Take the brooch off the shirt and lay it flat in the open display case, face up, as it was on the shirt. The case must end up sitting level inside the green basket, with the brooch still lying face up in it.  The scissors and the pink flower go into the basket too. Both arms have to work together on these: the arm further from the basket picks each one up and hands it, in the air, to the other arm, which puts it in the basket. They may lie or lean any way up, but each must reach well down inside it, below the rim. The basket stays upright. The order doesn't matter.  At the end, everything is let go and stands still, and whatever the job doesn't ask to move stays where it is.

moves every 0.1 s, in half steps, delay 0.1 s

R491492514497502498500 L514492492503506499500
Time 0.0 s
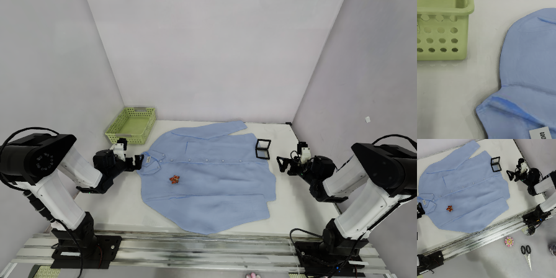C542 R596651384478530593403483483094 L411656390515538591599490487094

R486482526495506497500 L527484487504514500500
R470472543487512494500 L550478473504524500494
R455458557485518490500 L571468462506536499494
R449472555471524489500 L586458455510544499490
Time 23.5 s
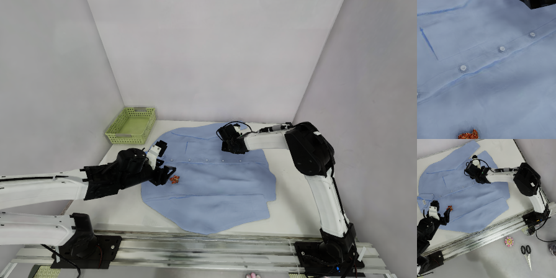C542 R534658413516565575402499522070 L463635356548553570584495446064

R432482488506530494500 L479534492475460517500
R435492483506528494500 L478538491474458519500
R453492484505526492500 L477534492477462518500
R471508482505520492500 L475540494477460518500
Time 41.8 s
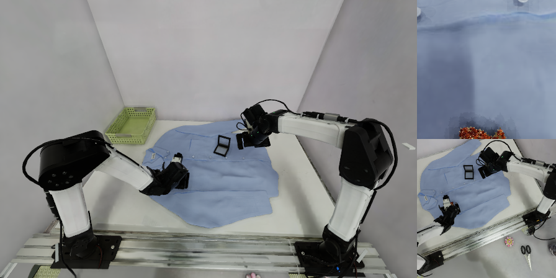C542 R550639391493587548401500485093 L470668370515565574598499482069

L486504500501494503490
L487504499501494503490
L489504498501496503490
L489504498501496503490
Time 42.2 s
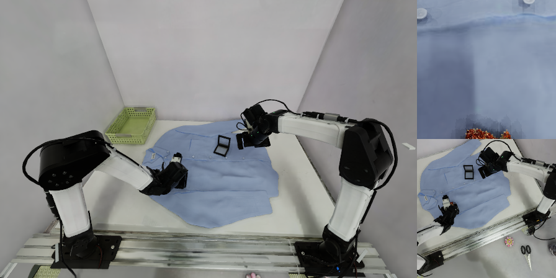C542 R550639391493587548401500485093 L469668371513565575599499483056

L492504497499496502490
L492504497499496502490
L495504497499498502490
L495504497499498502490
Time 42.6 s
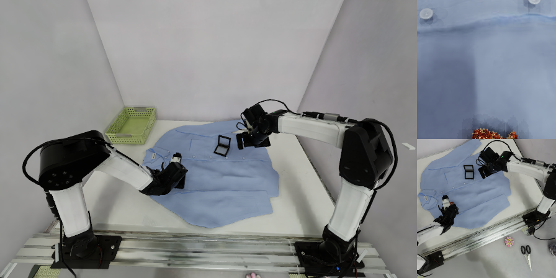C542 R550639391493587548401500485093 L468668371513565575599500483044

L495504497499498502490
L495504497499498502495
L495504497499498502495
L494490494501498498495
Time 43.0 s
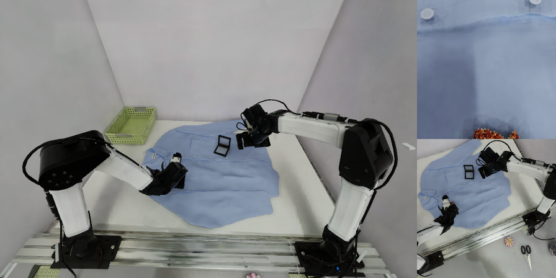C542 R550639391493587548401500485093 L468668371513565575599500483043

L494478491503498495505
L491478487503498495500
L487478483
L489478484503498495500
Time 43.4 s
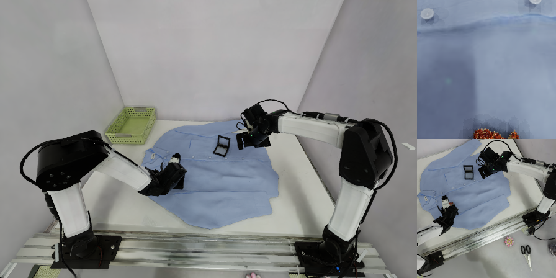C542 R550639391493587548401500485093 L467668370513565575599500483043

L491478485503498495500
L494482487503498495500
L496488488
L498488492503496495500
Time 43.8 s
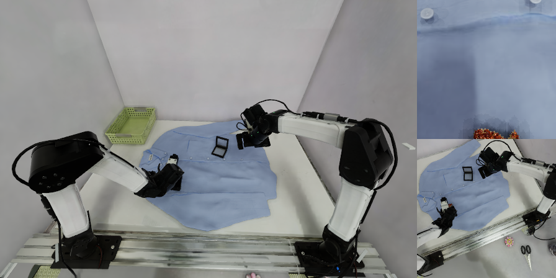C542 R550639391493587548401500485093 L465668368512565575599500483043

L498494492502496497500
L495500492500496500500
L495504492
L495502492
L495502492
L495502492
L495502492
L495502492
L495502492
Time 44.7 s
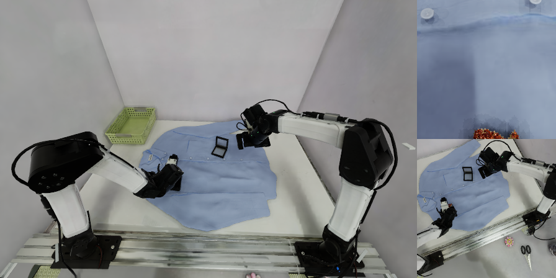C542 R550639391493587548401500485093 L465668368512565575599500484043

L495502492
L496502495
L495502497
L495504497
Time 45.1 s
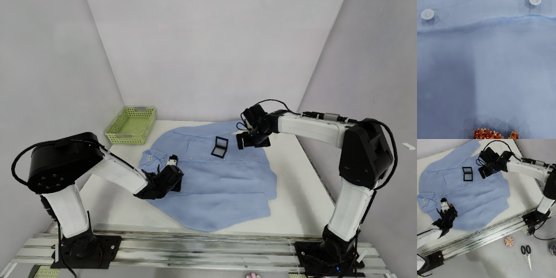C542 R550639391493587548401500485093 L465668368512564576599500484043

L495504497
L494504498
L494502498
L496502500
L496502500
L496502500
L494502498
L494502498
L496502500
L496502500
L496502500
L496502500
L498496499501500510500
L503488499503500518500
L503482499505500529500
L504474500507500538500
L504472505509500541500
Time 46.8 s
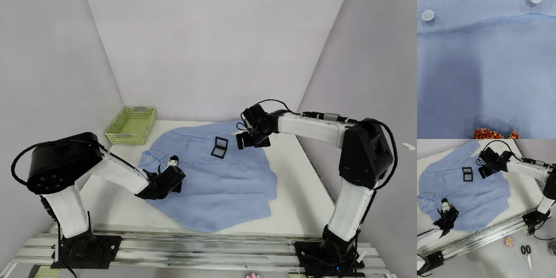C542 R550639391493587548401500485093 L465668366505565576598509485043

L504472509512502545500
L502474511511502538500
L502476511511502531500
L499460513511502512500
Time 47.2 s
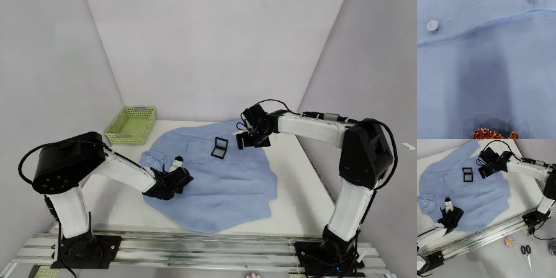C542 R550639391493587548401500485093 L464666366495564577596524486043

L498444515514500497500
L513404525509504489500
L530364531508508484500
L561350546499514483500
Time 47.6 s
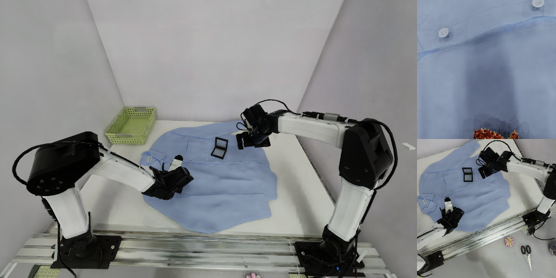C542 R550639391493587548401500485093 L465657367498562578597521486043

L587354560491520485500
L596404558484522492500
L589454550481522500500
L582496543479522503500
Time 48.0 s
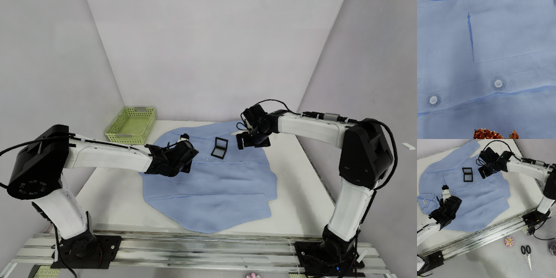C542 R550639391493587548401500485093 L478640375508564577598511481043

L581510540481522504500
L586492547485520498500
L593474552489520491500
L596470554490520489500
